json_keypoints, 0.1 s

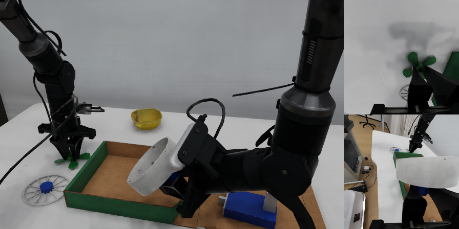R 225 10 101, 35 78 -52, 93 -25 26, 34. L 366 303 19, 0 0 -100, 1 -100 0, 22. Camera -167 -73 435, 88 18 -45, 20 -98 0
{"right": {"points": [182.8, -83.8, 163.2, 199.4, 16.5, 94.1, 249.6, 3.4, 108.0]}, "left": {"points": [365.8, 302.4, 138.9, 365.8, 281.5, 18.9, 365.5, 323.7, 18.9]}}

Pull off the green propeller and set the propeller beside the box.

{"right": {"points": [182.7, -83.8, 163.2, 215.2, 12.4, 98.5, 233.8, 7.5, 103.6]}, "left": {"points": [366.0, 302.4, 138.6, 366.2, 271.3, 18.5, 365.8, 333.8, 18.6]}}
